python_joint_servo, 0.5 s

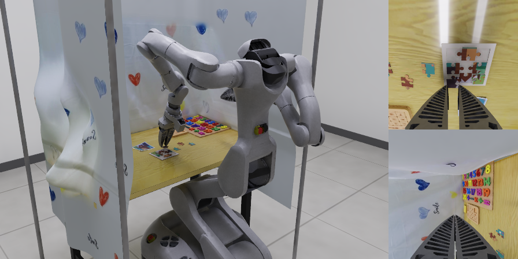R joints -129 18 10 -168 97 -19 -55, 427 -255 257, 93 -1 -37, -37 3 -93, 0. L joints -30 13 142 -106 7 8 -41, 544 50 37, 38 1 -93, -4 100 0, 22. Camera -1018 1156 810, 72 -60 -34, -64 -77 0
right.servo_j([-2.249, 0.319, 0.173, -2.940, 1.686, -0.324, -0.957])
right.gripper.move(0.000)
left.servo_j([-0.515, 0.231, 2.478, -1.848, 0.130, 0.133, -0.712])
left.gripper.move(0.022)

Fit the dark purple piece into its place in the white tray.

left.servo_j([-0.493, 0.222, 2.484, -1.838, 0.134, 0.146, -0.706])
left.gripper.move(0.013)
